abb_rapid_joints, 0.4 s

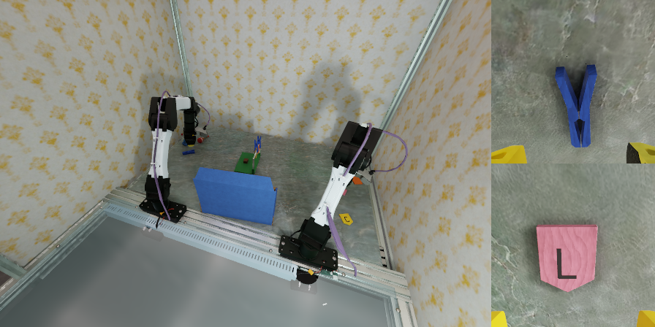R joints -19 118 91 -65 0 88, 367 -424 66, -2 1 -100, -96 27 2, 65. L joints 14 130 110 -74 -7 66, 414 408 72, -8 11 -99, -82 -57 0, 48. Camera -395 -209 710, 73 25 -64, 32 -95 0
T_ROB_R: MoveAbsJ [-19.0,117.7,91.4,-64.5,-0.3,87.6], vmax, fine, tool0;
T_ROB_R: g_MoveTo 64.8;
T_ROB_L: MoveAbsJ [14.4,129.8,110.4,-74.1,-7.0,66.3], vmax, fine, tool0;
T_ROB_L: g_MoveTo 48.0;

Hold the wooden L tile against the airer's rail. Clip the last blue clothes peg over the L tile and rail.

T_ROB_R: MoveAbsJ [-18.8,119.7,88.1,-59.1,-0.1,87.8], vmax, fine, tool0;
T_ROB_R: g_MoveTo 65.1;
T_ROB_L: MoveAbsJ [13.9,131.5,106.5,-68.9,-6.9,64.4], vmax, fine, tool0;
T_ROB_L: g_MoveTo 57.0;
